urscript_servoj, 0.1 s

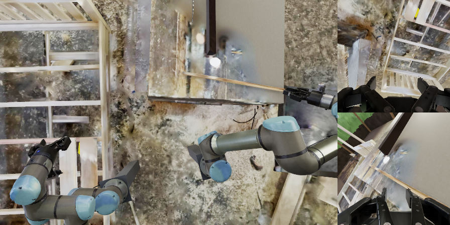R joints 3 -59 79 -67 -55 -283, 315 -797 172, 54 59 -60, 24 -79 -56, 44. L joints 73 -127 111 -104 -81 -14, 372 374 441, 52 1 -86, -2 100 1, 88. Camera 293 -75 1390, 6 -4 -100, -26 -97 2
servoj([0.0573, -1.0250, 1.3758, -1.1724, -0.9650, -4.9414]) # right
rq_move(127) # right
servoj([1.2796, -2.2230, 1.9364, -1.8106, -1.4170, -0.2523]) # left
rq_move(0) # left

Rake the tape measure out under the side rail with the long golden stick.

servoj([0.0617, -0.8003, 1.0861, -0.9984, -1.0201, -5.3342]) # right
rq_move(128) # right
